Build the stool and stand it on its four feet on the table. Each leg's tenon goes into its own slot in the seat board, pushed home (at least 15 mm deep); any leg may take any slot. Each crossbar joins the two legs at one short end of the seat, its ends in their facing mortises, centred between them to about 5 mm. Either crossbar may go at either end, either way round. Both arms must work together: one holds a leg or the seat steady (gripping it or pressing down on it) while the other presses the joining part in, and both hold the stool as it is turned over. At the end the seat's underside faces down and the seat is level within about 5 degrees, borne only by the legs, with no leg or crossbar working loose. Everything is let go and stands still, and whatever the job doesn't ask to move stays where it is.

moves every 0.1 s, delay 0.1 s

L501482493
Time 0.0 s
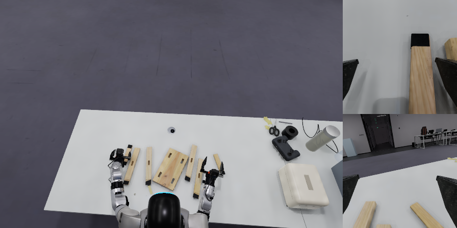C555 R569760357527490596595515474085e543775269 L433794383502552585599510492086e445763299

L501464485
L512460480499502499500
L522467479498503499500
L523480483498503499500
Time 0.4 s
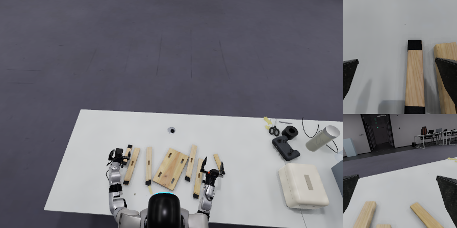C555 R569760357527490596595515474085e543775269 L435785378503553585599511490086e443764296

L525489483497503499500
L531495482496504499500
L537498480495505499500
L527499485496503500500
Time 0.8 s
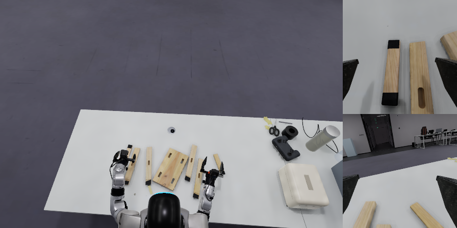C555 R569760357527490596595515474085e543775269 L445780372507555583598509485086e444766294

L527500484496503500500
L530500482496504500500
L537499480495505499500
L526500485496503500500
